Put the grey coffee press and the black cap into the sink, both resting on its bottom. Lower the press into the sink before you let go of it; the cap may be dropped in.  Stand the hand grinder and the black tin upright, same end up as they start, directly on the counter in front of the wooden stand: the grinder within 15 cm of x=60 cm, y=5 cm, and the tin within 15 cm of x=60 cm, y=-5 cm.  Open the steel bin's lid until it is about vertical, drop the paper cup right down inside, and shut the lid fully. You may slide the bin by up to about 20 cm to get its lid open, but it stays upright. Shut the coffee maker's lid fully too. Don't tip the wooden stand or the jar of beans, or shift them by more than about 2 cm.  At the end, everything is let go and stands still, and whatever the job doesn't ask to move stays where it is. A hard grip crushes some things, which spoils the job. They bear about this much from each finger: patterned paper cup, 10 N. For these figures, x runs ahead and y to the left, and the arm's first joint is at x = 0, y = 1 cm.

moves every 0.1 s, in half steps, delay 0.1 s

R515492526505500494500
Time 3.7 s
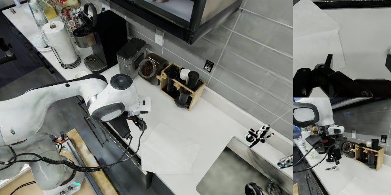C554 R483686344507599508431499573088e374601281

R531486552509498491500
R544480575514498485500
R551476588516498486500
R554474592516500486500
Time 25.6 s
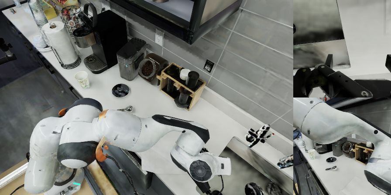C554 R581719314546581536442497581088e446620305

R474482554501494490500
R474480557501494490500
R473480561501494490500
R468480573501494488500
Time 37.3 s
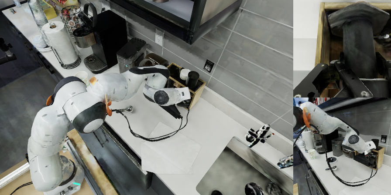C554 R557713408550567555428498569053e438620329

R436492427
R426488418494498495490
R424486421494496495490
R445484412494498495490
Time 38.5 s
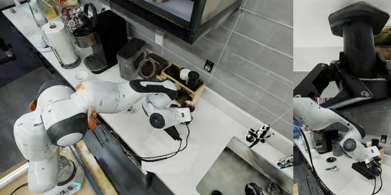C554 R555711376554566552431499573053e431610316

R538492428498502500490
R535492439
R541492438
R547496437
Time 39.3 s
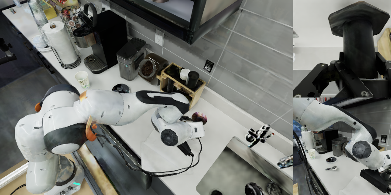C554 R567709356555566550433500574053e434611311

R563508434
R554508446
R557508442
R561510440
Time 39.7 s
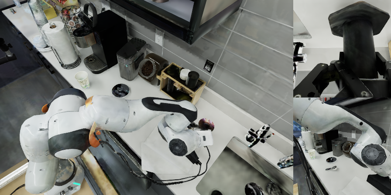C554 R575709346555566550433500574053e439614309

R565508435
R556508446
R558510444
R561510440
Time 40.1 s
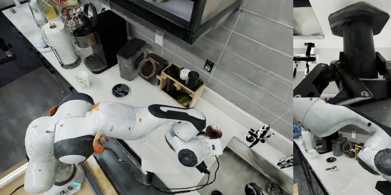C554 R582709336555566550433500574053e443617307

R567510435
R558510444
R561510442
R563510440
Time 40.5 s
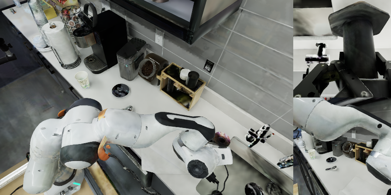C554 R590710327555566550433500574053e448621304

R570510433
R558510444
R563512440
R565514439
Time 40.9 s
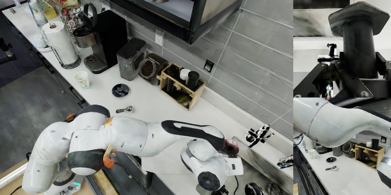C554 R597710318555566550433500574053e453627301

R572512433
R560512444
R558534448
R557554454
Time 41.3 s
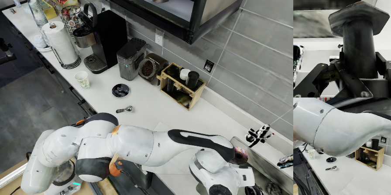C554 R604710308555566550433500574053e458634298

R559572454
R548560465
R537570478
R527578491
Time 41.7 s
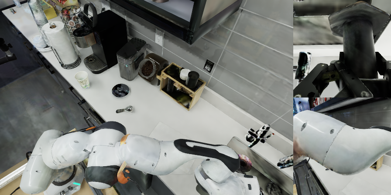C554 R610719302555567550433499574053e464643295

R520588498
R518574500
R518576498
R521580496499500494490
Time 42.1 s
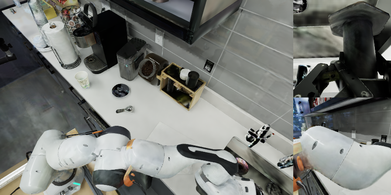C554 R611731302553568551433497574053e467651294

R521588496499500492490
R519568496499500492490
R519572496499502492490
R519570496501502492490
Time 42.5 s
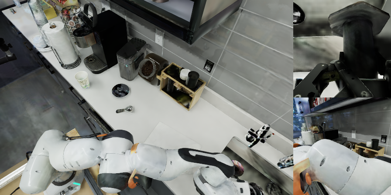C554 R611743302552569550432497574053e469658293

R519570496501500492490
R519554496501500492490
R519548494499500492490
R519542496499502490490
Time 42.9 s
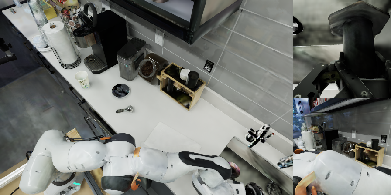C554 R611753302552569550432497574053e471665293

R519538496501502490490
R516534498501502492490
R515530496501500492490
R515524494499500492490
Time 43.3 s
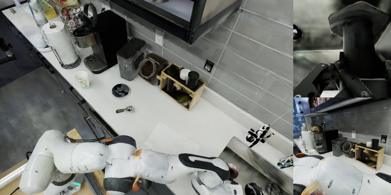C554 R612758303552569550433497574053e471669293

R515522496499500492490
R515522496499502492490
R515522496501502492490
R512518497501502492490
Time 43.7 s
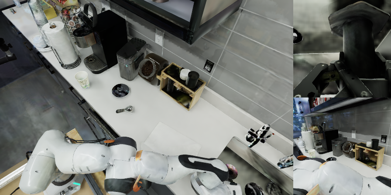C554 R612761302553569550432498574053e472673292

R513514495501500492490
R511510495499500494490
R509510495499500494490
R508510497
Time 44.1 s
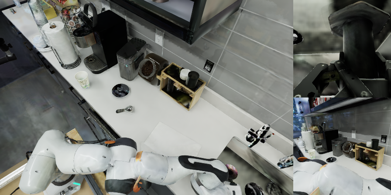C554 R613762302553568550433498574053e472674292

R506510497
R506510497
R504510496
R500510498
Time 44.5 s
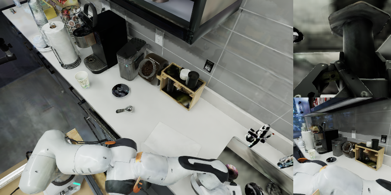C554 R613762302554567551433499574053e472675292

R498510498
R496510500
R496510500
R496510500
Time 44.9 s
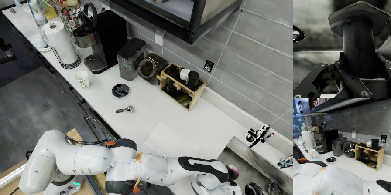C554 R614762302555566550433500574053e472676292

R496510500498500502536
R496510500498500502536
R494510499498500502536
R496506502500500502528
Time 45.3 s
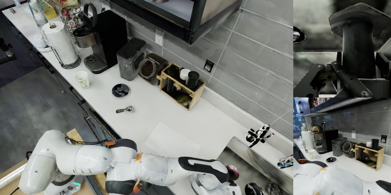C554 R614763302555567550433500574065e472676292

R500494504500500500518
R502488504500500500509
R502486504
R500490504
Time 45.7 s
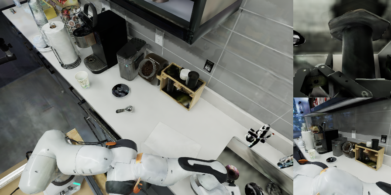C554 R614764301555567550433500574088e472677292

R498492504
R498494502
R496496500
R496498500
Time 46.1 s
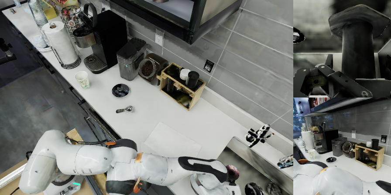C554 R614763302556566550433501574088e472677292

R494502499
R489466495
R483428488
R480386484
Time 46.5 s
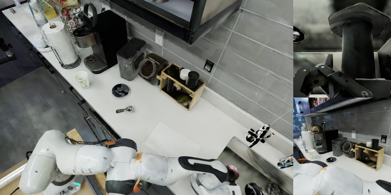C554 R614762302556567550433501574088e472674292

R472360479
R464350478
R456352479501500506500
R442360496501498510500
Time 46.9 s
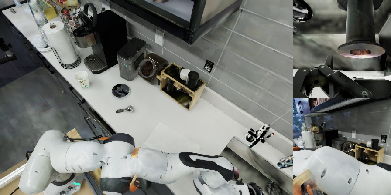C554 R614741300558565549433503575088e469659292

R433366509499496512500
R418382535496494514500
R407394558494494515500
R397412579492494517500
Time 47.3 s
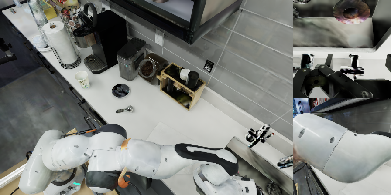C554 R609719301557566550433503574088e462641293

R389422593490496519500
R389430595488496519500
R391432593488498517500
R407442580489500513500
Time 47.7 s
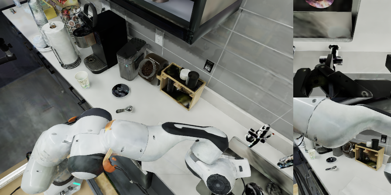C554 R596706317550571549430501571088e452626300

R420450570491502511500
R431458559493502509500
R452474535493502507500
R458476536495504506500
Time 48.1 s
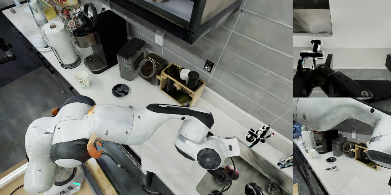C554 R585697330547575548429500570088e442616305

R461476544496504504500
R457470558496504504500
R469476545496504504500
R468472551496504504500
